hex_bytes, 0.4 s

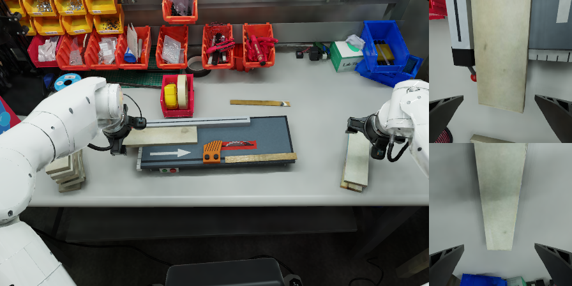R 404 765 557, 13 89 43, -96 0 29, 81. L -308 793 588, -11 93 35, 2 35 -94, 81. Camera 874, -3 82 57, 100 4 0

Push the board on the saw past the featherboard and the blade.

8008008008008008000006976D78987FD9247EF012
